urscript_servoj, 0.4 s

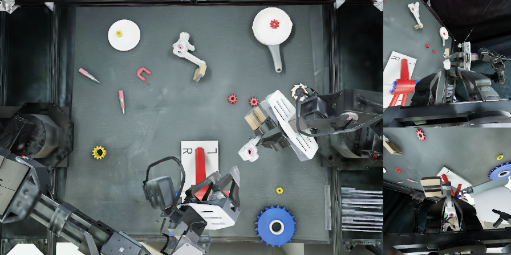R joints -13 -28 38 25 53 119, -11 -147 209, -23 50 -83, -80 -59 -14, 11. L joints -28 26 -33 56 88 -152, -83 -64 293, 70 -47 -54, 22 -58 78, 44. Camera -21 -3 832, 6 1 -100, 0 -100 -1
servoj([-0.2192, -0.4803, 0.6573, 0.4313, 0.9248, 2.0845]) # right
rq_move(210) # right
servoj([-0.4846, 0.4579, -0.5761, 0.9806, 1.5422, -2.6481]) # left
rq_move(73) # left

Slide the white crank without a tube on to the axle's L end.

servoj([-0.1831, -0.4657, 0.5936, 0.4415, 0.8374, 2.2212]) # right
rq_move(255) # right
servoj([-0.4511, 0.4343, -0.5218, 0.9625, 1.4832, -2.6775]) # left
rq_move(72) # left
